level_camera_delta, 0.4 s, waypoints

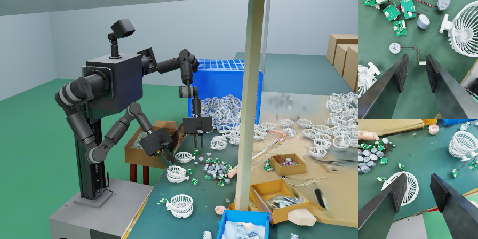R -42 738 1441, 55 76 -35, -53 0 -85, 37. L 110 799 1765, 7 96 -27, -97 -1 -25, 26. Camera 856, 0 34 94, 100 0 0

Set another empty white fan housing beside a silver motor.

R500500500500500500501 L629484594495458497501
